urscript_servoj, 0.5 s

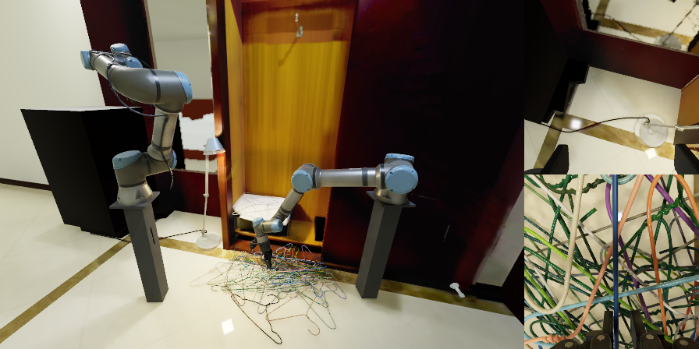R joints -208 12 53 -133 278 -4, 125 -42 104, -26 -23 -94, 88 -45 -13, 18. L joints -45 -55 -109 -85 71 41, 380 710 1082, 49 0 -87, 1 -100 0, 88. Camera -946 46 1149, 93 -3 -35, -3 -100 1
servoj([-3.6310, 0.2043, 0.9185, -2.3288, 4.8483, -0.0624]) # right
rq_move(204) # right
servoj([-0.7801, -0.9568, -1.9069, -1.4801, 1.2452, 0.7157]) # left
rq_move(0) # left

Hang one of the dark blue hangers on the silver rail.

servoj([-3.6314, 0.2145, 0.9133, -2.3319, 4.8487, -0.0599]) # right
rq_move(209) # right
